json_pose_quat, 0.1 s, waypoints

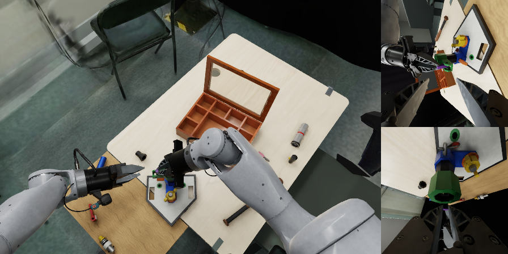R 369 -62 126, 32 63 -70, -89 45 0, 9. L 401 -9 129, -13 -93 -35, 14 34 -93, 56. Camera 91 -19 902, 41 -23 -88, -48 -88 0
{"right": {"position": [0.369, -0.062, 0.126], "rotation": [0.327, -0.485, 0.785, 0.201], "gripper": 0.009}, "left": {"position": [0.401, -0.009, 0.129], "rotation": [0.011, -0.094, -0.817, 0.569], "gripper": 0.056}}

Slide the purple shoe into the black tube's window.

{"right": {"position": [0.368, -0.065, 0.125], "rotation": [0.327, -0.487, 0.785, 0.199], "gripper": 0.000}, "left": {"position": [0.401, -0.008, 0.130], "gripper": 0.057}}
